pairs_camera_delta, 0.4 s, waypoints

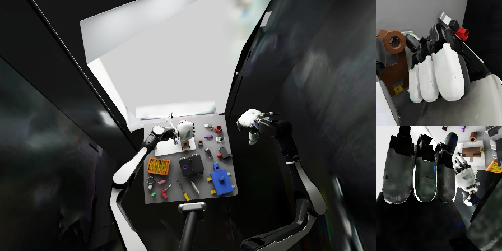R 285 47 1069, -43 72 55, 39 70 -60, 69, tips 45 116 73, 50 24 82, 23 78 2, 36 76 -13, 48 75 -28. L -28 30 1253, 4 35 94, 99 -16 2, 26, tips 30 -101 64, 34 -53 70, 9 -85 -1, 27 -83 -16, 40 -82 -29. Camera 1189, -2 -43 -90

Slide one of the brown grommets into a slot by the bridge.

R: position x=+0 y=+0 z=+0 grip=+6 thumb thumb_x=+0 thumb_y=+0 thumb_z=+0 index index_x=+0 index_y=+1 index_z=+0 | L: position x=-1 y=+2 z=+2 rotation rx=-0.6 ry=-0.8 rz=+0.5 grip=-26 thumb thumb_x=+0 thumb_y=+0 thumb_z=+0
